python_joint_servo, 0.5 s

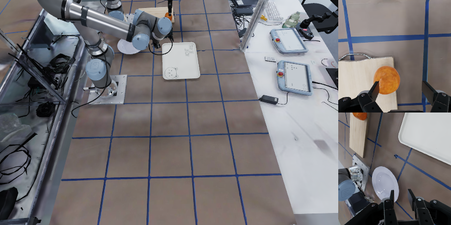R joints 86 -97 120 -89 -58 -38, 325 -116 201, -32 55 -77, 35 -69 -64, 28. L joints -78 -92 -123 -56 91 13, 454 332 113, -1 0 -100, -3 -100 0, 79. Camera 445 -1095 1003, -1 47 -88, 100 -1 -2
right.servo_j([1.504, -1.701, 2.095, -1.556, -1.011, -0.666])
right.gripper.move(0.028)
left.servo_j([-1.367, -1.600, -2.138, -0.986, 1.583, 0.232])
left.gripper.move(0.079)

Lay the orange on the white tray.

right.gripper.move(0.027)
left.servo_j([-1.289, -1.560, -2.182, -0.972, 1.586, 0.310])
left.gripper.move(0.082)
